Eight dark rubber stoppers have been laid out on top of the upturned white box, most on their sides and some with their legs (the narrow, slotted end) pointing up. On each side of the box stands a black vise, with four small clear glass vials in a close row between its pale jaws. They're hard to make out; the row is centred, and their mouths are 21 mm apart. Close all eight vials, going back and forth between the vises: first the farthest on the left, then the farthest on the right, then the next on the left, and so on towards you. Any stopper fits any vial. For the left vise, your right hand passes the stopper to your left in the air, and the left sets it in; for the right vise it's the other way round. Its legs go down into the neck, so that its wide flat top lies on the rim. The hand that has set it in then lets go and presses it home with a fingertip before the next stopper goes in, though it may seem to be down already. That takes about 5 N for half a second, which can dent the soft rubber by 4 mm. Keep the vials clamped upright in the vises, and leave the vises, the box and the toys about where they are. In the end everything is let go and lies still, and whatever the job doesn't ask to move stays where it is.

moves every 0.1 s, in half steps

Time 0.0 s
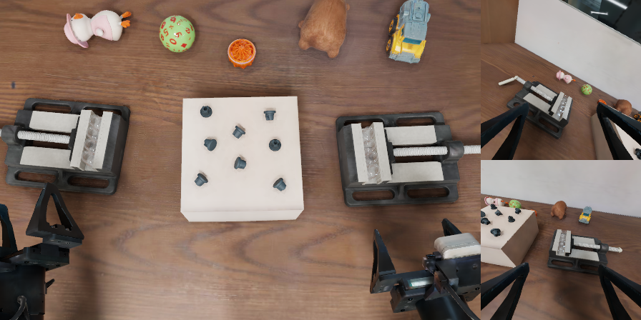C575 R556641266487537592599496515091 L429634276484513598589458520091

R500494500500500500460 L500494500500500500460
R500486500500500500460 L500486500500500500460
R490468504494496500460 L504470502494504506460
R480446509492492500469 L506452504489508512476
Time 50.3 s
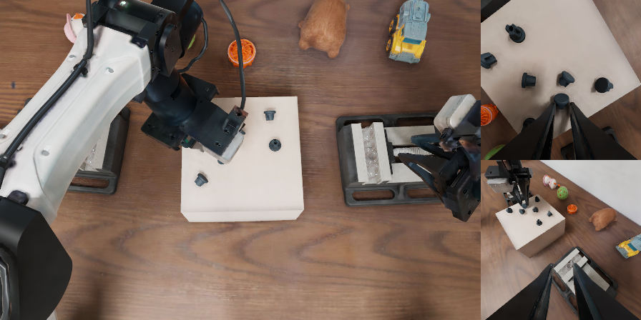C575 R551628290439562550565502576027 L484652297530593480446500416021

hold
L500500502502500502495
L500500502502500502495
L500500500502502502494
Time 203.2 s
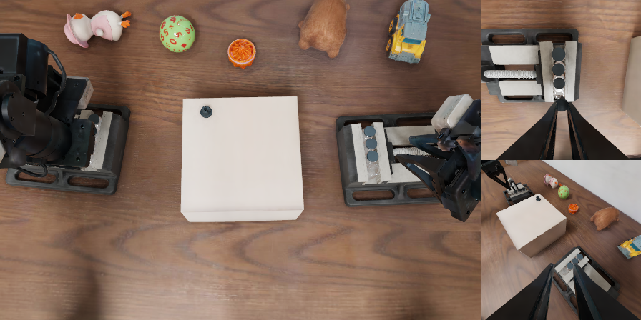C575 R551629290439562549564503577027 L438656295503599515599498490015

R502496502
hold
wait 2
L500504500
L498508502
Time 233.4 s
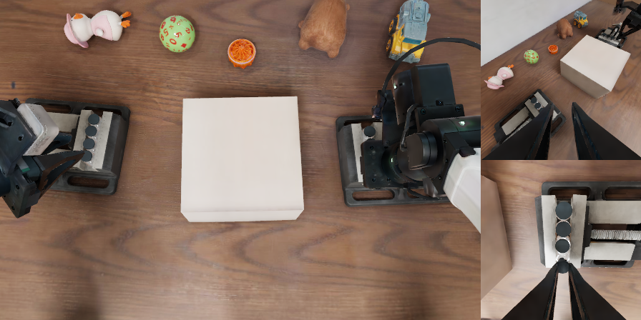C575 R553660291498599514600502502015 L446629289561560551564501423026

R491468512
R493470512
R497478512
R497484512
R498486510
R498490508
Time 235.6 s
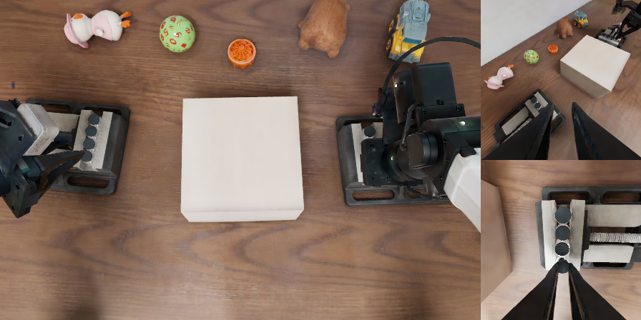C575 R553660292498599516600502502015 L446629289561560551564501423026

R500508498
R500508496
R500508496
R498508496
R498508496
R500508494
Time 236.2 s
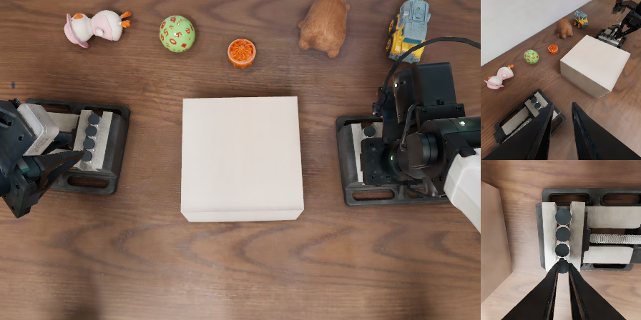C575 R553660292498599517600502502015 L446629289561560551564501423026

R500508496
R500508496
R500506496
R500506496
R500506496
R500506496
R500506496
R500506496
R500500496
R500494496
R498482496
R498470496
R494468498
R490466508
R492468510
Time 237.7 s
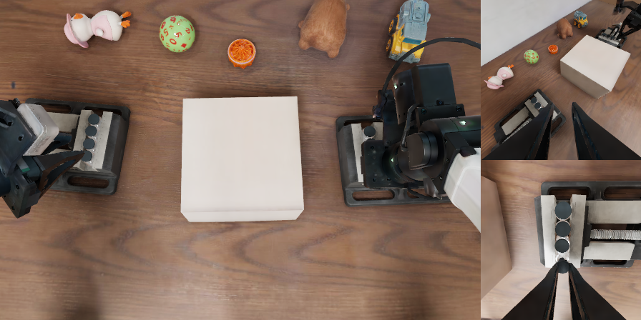C575 R553660291498599514600502502015 L446629289561560551564501423026

R494468510
R496476510
R498482510
R498484510
R500488506
R500492506
R498492506
R498490504
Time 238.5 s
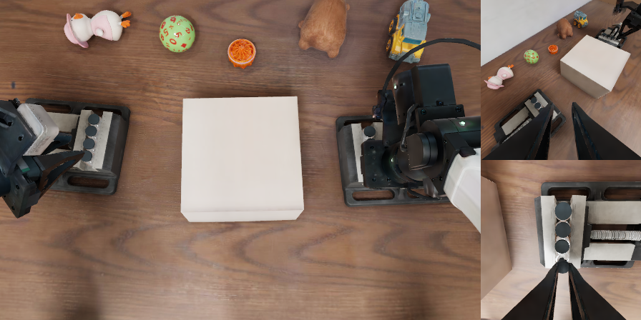C575 R553660291498599514600502502015 L446629289561560551564501423026

R498490504
R498490504
R498490504
R498490504
R498490504
R498490504
R498492504
R500494504
R500498504
R500502504
R500504504
R500506500
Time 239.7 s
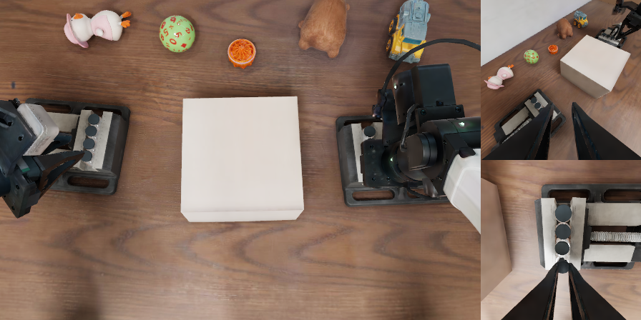C575 R553661291498599516600502502015 L446629289561560551564501423026

R500504500
hold
hold
hold
hold
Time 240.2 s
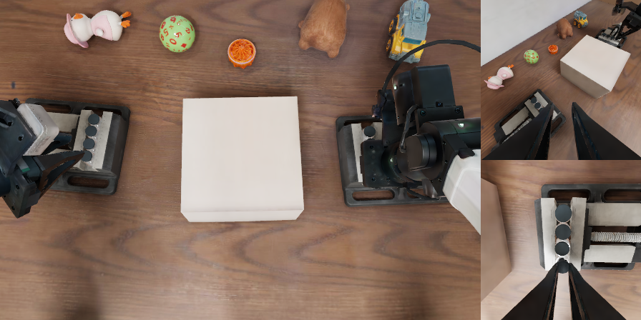C575 R553661291498599516600502502015 L446629289561560551564501423026

hold
R500504500
R500504500
R500506498
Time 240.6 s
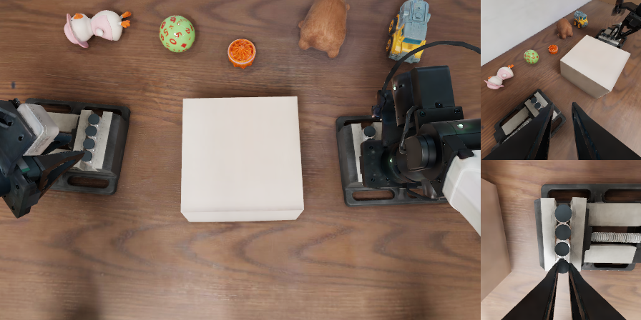C575 R553661291498599516600502502015 L446629289561560551564501423026

R500506500
R500506500498500500514
R500504500498500500513
R500504500498500500507
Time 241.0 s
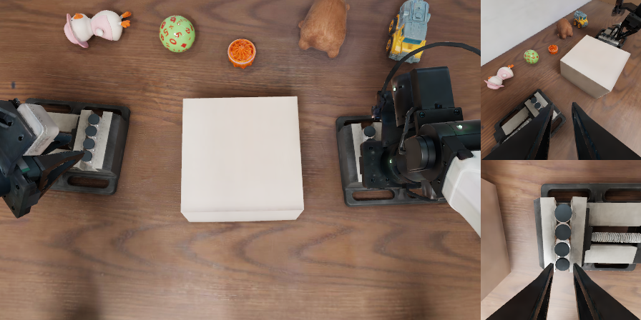C575 R553661291498599516600502502027 L446629289561560551564501423026

hold
hold
hold
R500502500
hold
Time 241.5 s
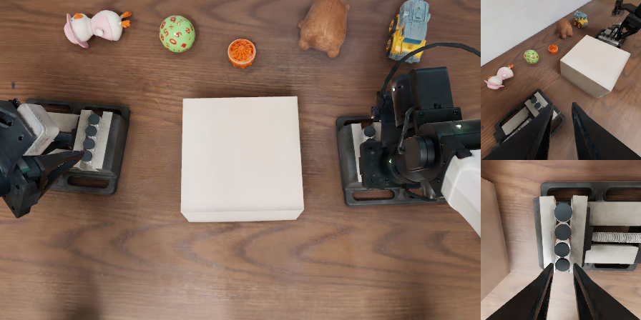C575 R553662291498599515600502502027 L446629289561560551564501423026

R498490500498500500500
R498482500494498500500
R500480506486498499500
R501476518482498499500
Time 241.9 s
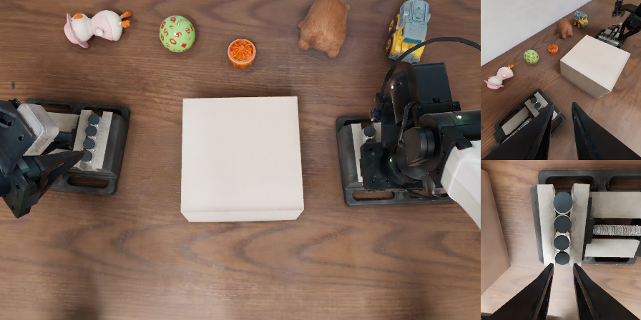C575 R553661289498600507600501502027 L446629289561560551564501423026

R501482524484496499500
R501486522488496499500
R501488518
R501488516
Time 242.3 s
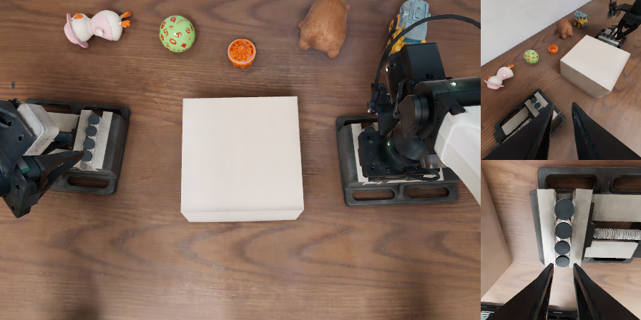C575 R553661291499600498600501503027 L446629289561560551564501423026

R501486514
R501488512
R502492508
R502496504
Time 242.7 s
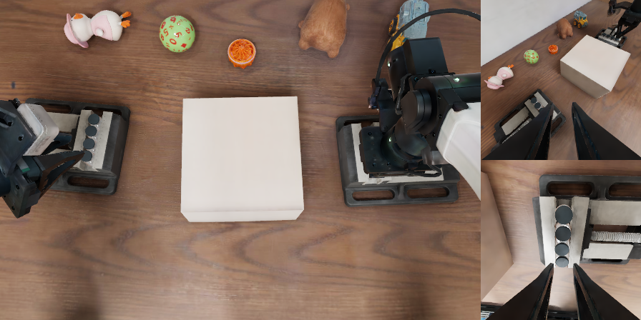C575 R553660292499600500600501504027 L446629289561560551564501423026

hold
hold
hold
hold
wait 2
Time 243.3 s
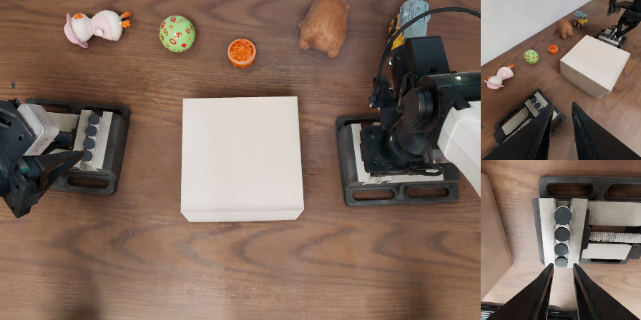C575 R553659292499600500600501504027 L446629289561560551564501423026

R500500498500500500473
R500500496500500500473
R500504496500500500493
R500508494
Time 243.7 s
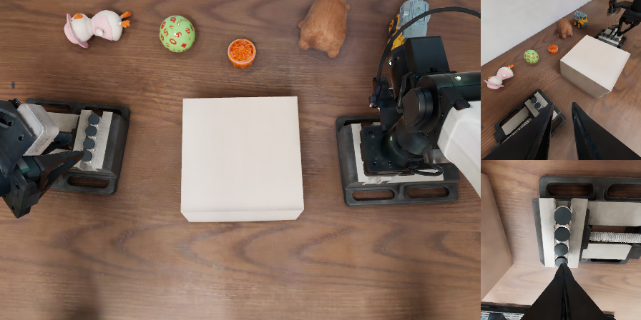C575 R553659292499600500600501504000 L446629289561560551564501423026

R500514492
R501520488
R501526484
R503530478
R503528476
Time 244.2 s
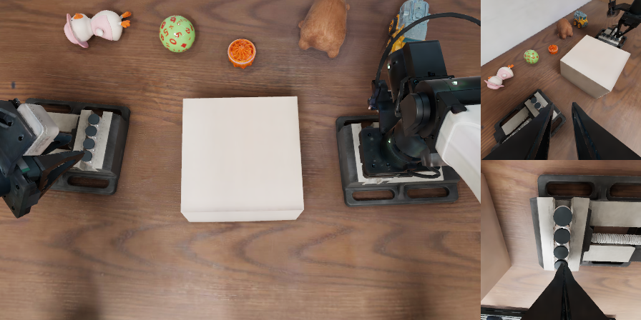C575 R553661292499600500600501504000 L446629289561560551564501423026

R501524478
R501524476
R501526474
R501526474
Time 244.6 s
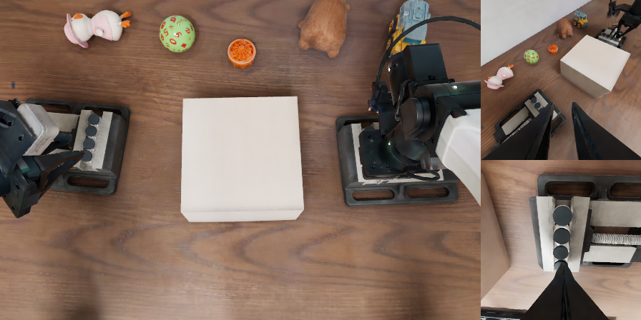C575 R553662292499600502600501504000 L446629289561560551564501423026

R501526474494500500500
R501526474494500500500
R501526474492500500500
R501526474492500500500
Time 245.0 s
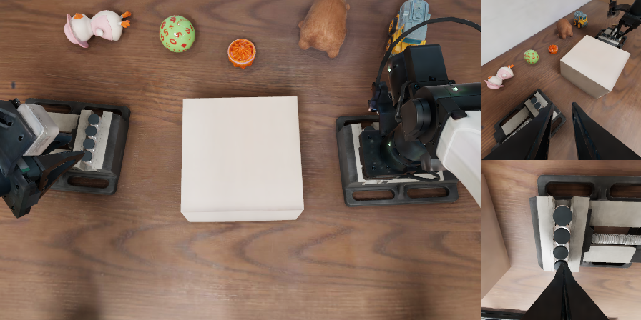C575 R553662292499600502600501504000 L446629289561560551564501423026

R503526474492500500500
R503526474492500500500
R503526474492500500500
R503526474492500500500
R503526474492500500500
R503526474492500500500
R503526474492500500500
R503526474492500500500
R503518480492500500500
R503512484492500500500
R501490486492500500500
R500468490
R500440492498500500527
R500418500506500500527
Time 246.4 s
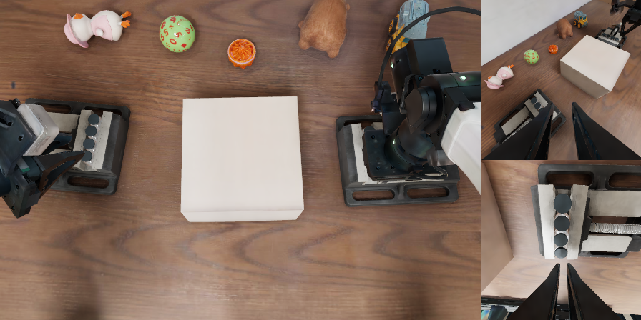C575 R554657289499600495600501504019 L446629289561560551564501423026

R500414494508500500517
R500410492512500501500
R500428492512500501500
R500446494512500501500
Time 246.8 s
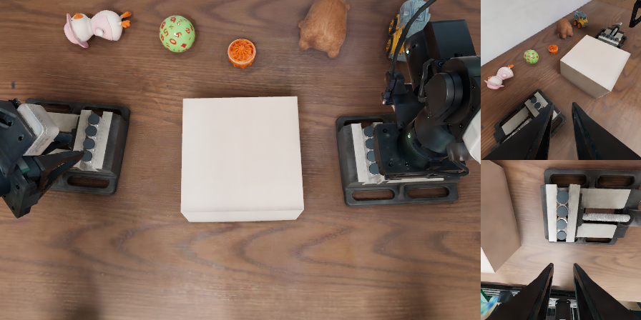C575 R554646287499600496600501504027 L446629289561560551564501423026

R500468496508500500500
R500476498508500500500
R498480502508500500500
R498480500508500500500
R498480500508500500500
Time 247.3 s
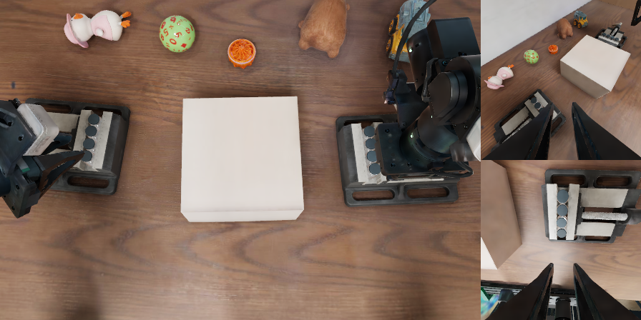C575 R554645287499600496600501504027 L446629289561560551564501423026

R500480500508500500500
R498484500508500500500
R498490500
hold
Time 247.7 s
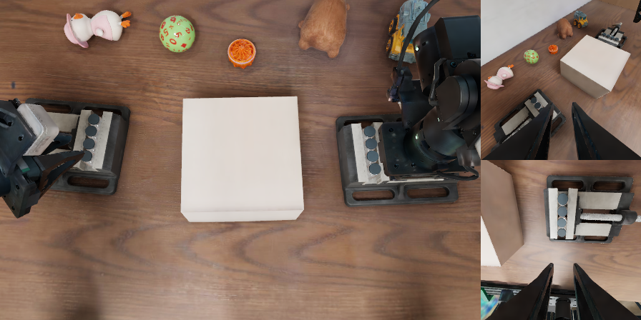C575 R554642287499600500600501504027 L446629289561560551564501423026

hold
hold
hold
hold
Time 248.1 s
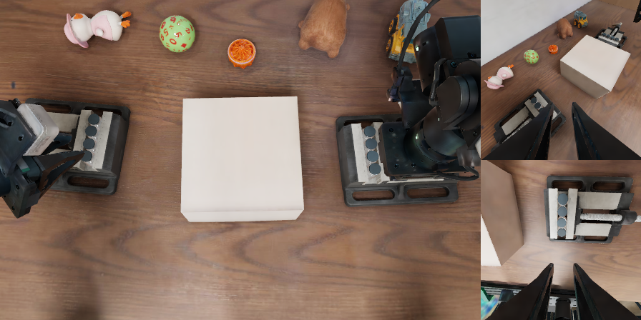C575 R554642287499600500600501504027 L446629289561560551564501423026

hold
R500504498
R500504498
R500504498
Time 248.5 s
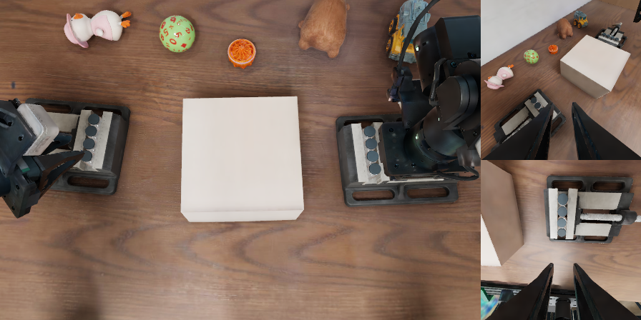C575 R554642287499600500600501504027 L446629289561560551564501423026

R500502498
R500504498
hold
R500502498
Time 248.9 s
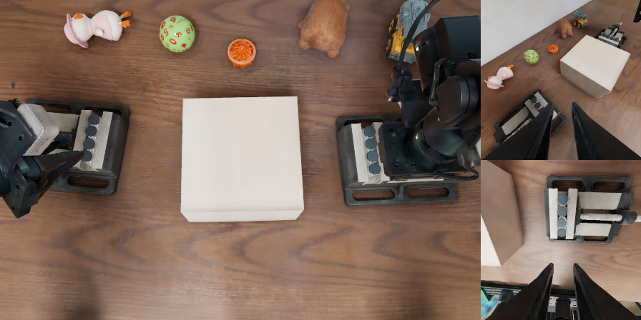C575 R554642287499600500600501504028 L446629289561560551564501423026

R500502498
done
